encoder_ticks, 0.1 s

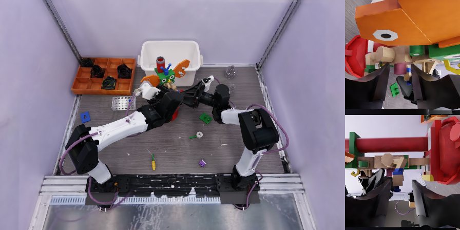R joints 15 103 47 54 -50 89, 365 -43 206, 42 91 -1, -1 0 -100, 43. L joints -54 92 73 -16 -56 -79, 357 23 241, 94 12 -33, 33 -62 71, 42. Camera -171 7 968, 49 -1 -87, -1 -100 0
2215,3217,2582,2663,1481,3061,43,1432,3095,2875,1865,1416,1150,42

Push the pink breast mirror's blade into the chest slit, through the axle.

2215,3211,2585,2666,1484,3063,43,1420,3097,2877,1858,1416,1148,43
